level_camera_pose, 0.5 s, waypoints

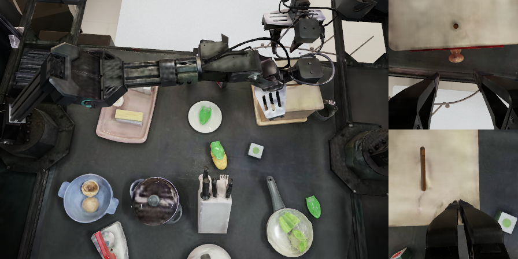R 224 625 267, 52 85 6, 12 -1 -99, 0. L 263 647 429, 3 94 -34, -100 -1 -10, 43. Camera 748, 2 96 29, 100 -2 0
R556656317552585506512499401000 L566662357503594466400499490043

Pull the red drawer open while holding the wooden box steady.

R555657317550587506512500401000 L565674353503596473400500491039
